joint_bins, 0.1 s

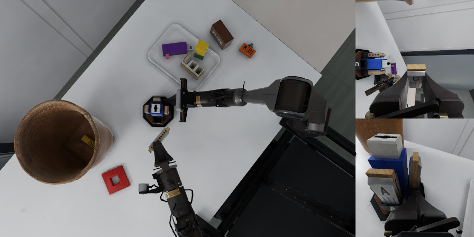R joints 30 124 -57 -19 -38 9, 452 -32 49, 70 55 -46, 62 -78 1, 0. L joints -28 79 -33 8 -33 -95, 363 105 258, 86 -48 -16, 9 -17 98, 26. Camera 335 44 938, 5 -6 -100, -77 -64 0

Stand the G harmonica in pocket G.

126 125 132 126 127 129 0 128 128 128 128 128 128 0
